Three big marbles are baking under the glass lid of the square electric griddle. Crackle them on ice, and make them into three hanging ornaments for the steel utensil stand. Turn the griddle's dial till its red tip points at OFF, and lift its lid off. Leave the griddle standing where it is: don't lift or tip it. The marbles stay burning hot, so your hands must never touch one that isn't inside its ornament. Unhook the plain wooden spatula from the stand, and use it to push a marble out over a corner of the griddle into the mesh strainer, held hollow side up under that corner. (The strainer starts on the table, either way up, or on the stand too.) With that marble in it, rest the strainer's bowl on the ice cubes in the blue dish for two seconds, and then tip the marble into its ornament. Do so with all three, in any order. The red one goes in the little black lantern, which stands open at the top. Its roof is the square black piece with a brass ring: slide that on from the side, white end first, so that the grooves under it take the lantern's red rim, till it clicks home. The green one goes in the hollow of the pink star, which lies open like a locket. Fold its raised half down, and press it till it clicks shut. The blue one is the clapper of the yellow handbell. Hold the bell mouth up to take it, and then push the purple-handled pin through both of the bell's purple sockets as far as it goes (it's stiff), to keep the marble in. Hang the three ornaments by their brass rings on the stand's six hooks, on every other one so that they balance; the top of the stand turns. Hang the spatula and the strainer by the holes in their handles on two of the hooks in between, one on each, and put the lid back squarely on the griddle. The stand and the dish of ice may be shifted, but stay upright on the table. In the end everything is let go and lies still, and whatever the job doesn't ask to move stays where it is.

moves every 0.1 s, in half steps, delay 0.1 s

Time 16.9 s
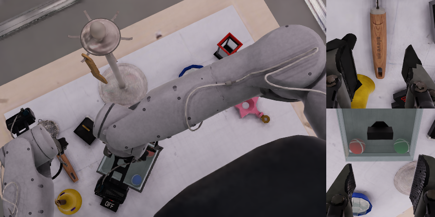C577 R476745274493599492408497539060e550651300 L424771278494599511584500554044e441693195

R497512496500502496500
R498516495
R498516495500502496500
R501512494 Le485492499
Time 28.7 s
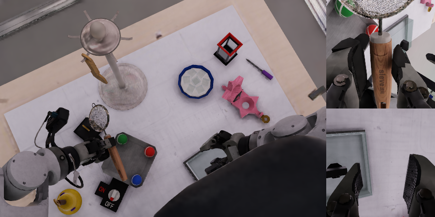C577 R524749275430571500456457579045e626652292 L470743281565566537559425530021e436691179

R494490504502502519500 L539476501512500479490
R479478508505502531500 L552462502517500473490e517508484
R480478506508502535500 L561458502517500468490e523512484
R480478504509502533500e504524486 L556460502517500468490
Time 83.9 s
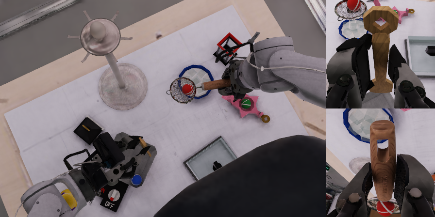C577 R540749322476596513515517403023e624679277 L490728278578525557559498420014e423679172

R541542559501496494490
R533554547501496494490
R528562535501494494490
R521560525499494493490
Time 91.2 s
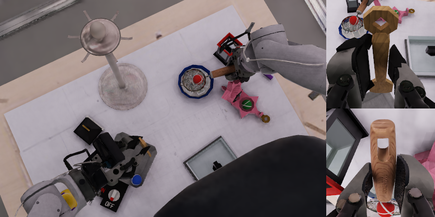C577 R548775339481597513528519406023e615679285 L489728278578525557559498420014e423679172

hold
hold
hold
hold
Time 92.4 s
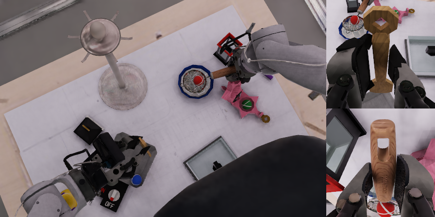C577 R548773338480597513529518406023e617678284 L489728278578525557559498420014e423679172

R515400534522486515490
R534418549522488510490
R538446556518492504490
R538456560517494501490
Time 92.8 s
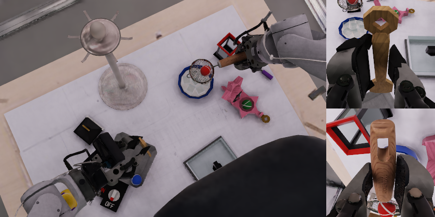C577 R553758345472593523535532412023e627669284 L489728278578525557559498420014e423679172

R523466544512496503490
R525474550509498500490
R530476558510498498490
R535472572513500500490
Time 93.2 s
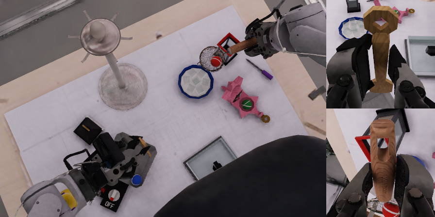C577 R559753355472592529538538416023e629666284 L489728278578525557559498420014e423679172

R525478550509500500490
R525486550510500498490
R525490558511498496490
R528490562512500494490
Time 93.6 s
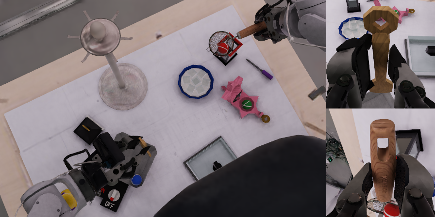C577 R565751365474590535540543419023e628665285 L489728278578525557559498420014e423679172

R518490551508500497490
R511500538508500497490
R508508530507500494490e487496514
R503512521506500496490e487496514
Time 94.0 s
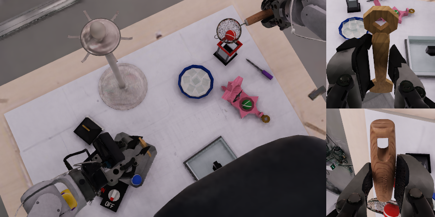C577 R570752373478589539542545421023e625665287 L489728278578525557559498420014e423679172

R501506521
R500502518505500498490
R499502515
R498502514503500499490
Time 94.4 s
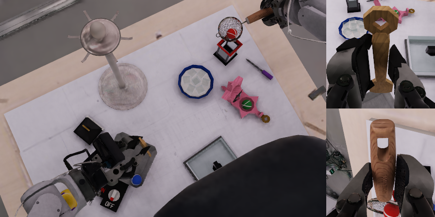C577 R571754376480589542543546423023e623665289 L489728278578525557559498420014e423679172

R499502515504500497490
R499502515
R498500510
R495496506
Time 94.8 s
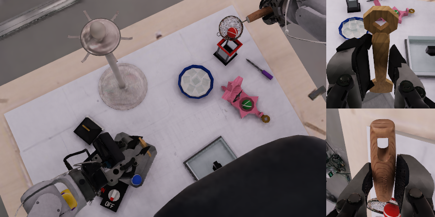C577 R572756377482589543544546423023e622666290 L489728278578525557559498420014e423679172

R493492506
R493492506
R496492505
R496494505
R496494505
R496492505
R494492504
R494494504
R494494504
R496494505
R496494505
R496492505
R494492504
R494492504
R494494504
R496494505
R496494505
R496492505
R494492504
R494494504
R494494504
R496492505
R496492505
R498484510508500502490
R500476513513502500490
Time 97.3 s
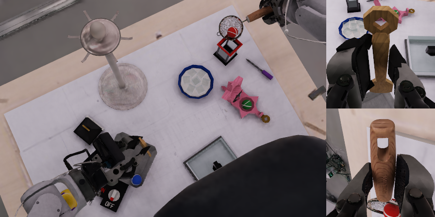C577 R571755378481588544544548424022e623666289 L489728278578525557559498420014e423679172

R500474504523502498490
R495476496529500500490
R496482485529498500490
R502482487529500498490
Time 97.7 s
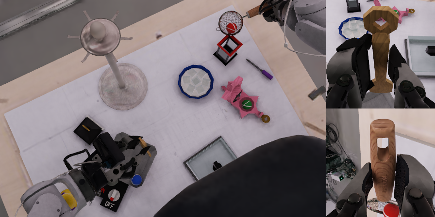C577 R572751379483578561544561434022e627665286 L489728278578525557559498420014e423679172

R499484484529500498490
R496486480529500498490
R497488479529498498490
R498486481529498498490
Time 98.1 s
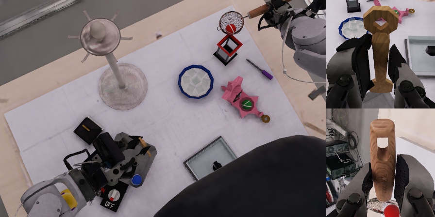C577 R571747376484562577545574450022e631665282 L489728278578525557559498420014e423679172

R499488479529500498490
R497488479529500500490
R494490475529500500490
R494488475529500498490
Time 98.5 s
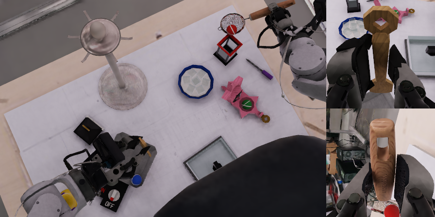C577 R572744373485543589546583468022e631668280 L489728278578525557559498420014e423679172

R492490474529500500490
R493492477529500500490
R496496476529500498490
R496498476529500498490e483540479
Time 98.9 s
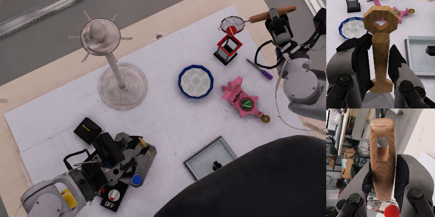C577 R572741368485522597547587488022e630672277 L489728278578525557559498420014e423679172

R496502485515500501490e490528484
R500504487513502502490
R498492490520500500490
R496498485520500500490
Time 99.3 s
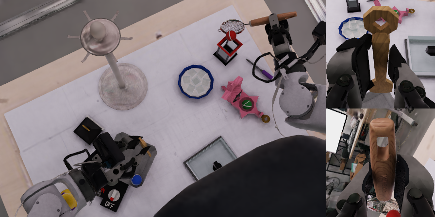C577 R571741365485508599548588500022e627678275 L489728278578525557559498420014e423679172

R498498486518500500490
R497498488518502500490
R497498488520502500490
R497500492511500501490
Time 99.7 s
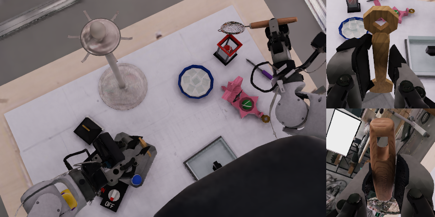C577 R571740362485494599549587513022e624682273 L489728278578525557559498420014e423679172

hold
R501496503
R500496504
R500496504
R498496504
R498496504
R501496503
R501496503
R498496504
R498496504
R500494504
R500496504
R498496504
R499496502
R498496504
R498494504
R498494504
R498496504
R500496504
R501496503
R499496502
R498494504
R500494504
R500496504
R500496504
R500496504
R498496504
R498496504
R499496502
R501478512495500502490 L495500502499490502490
R501460521488500503490 L489502504498482504490
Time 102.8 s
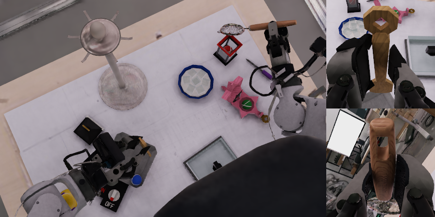C577 R571741361485496599549587511022e625681274 L489728279576526559562498421014e423679170

R503456530479500503490 L491502500495476502490
R503466532468500503490 L488500501494470504490
R499468530467494504490 L490500498492468503490
R496464531471488506490 L491500496493468501490
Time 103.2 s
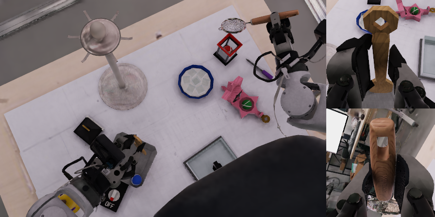C577 R571736366483518597547588492022e632671276 L485728280561531573577498437014e424678165

R487470505476480504490 L491500496493468501490
R475472477479472503490 L491500496492468503490
R469488452479474501490 L494500495493472501490
R472494442482480500490 L495500496494476499490
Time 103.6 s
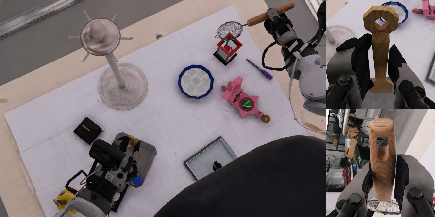C577 R566733363467534588547587485022e638660276 L482729280542536583590497456014e426678159

R465500435482482500490 L495500497496478500490
R467504434485484499490 L495498497495480502490
R467504434487486498490 L495500496495480502490
R468508432486488498490 L495498497496480500490
